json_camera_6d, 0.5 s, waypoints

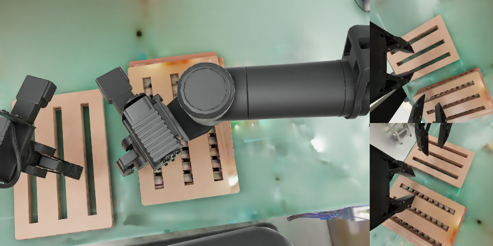R -76 66 806, -15 26 95, 82 -50 27, 65. L -242 88 804, 17 25 95, 94 26 -24, 66. Camera 873, -3 -25 -97
{"right": {"position": [-0.076, 0.066, 0.806], "rotation": [-0.550, -0.824, 0.137, 0.821, -0.504, 0.266], "gripper": 0.065}, "left": {"position": [-0.242, 0.088, 0.804], "rotation": [0.303, -0.933, 0.194, 0.938, 0.255, -0.235], "gripper": 0.066}}

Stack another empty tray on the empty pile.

{"right": {"position": [0.034, 0.039, 0.810], "rotation": [-0.552, -0.817, 0.167, 0.824, -0.503, 0.260], "gripper": 0.064}, "left": {"position": [-0.136, 0.061, 0.809], "rotation": [0.306, -0.932, 0.193, 0.937, 0.258, -0.236], "gripper": 0.065}}
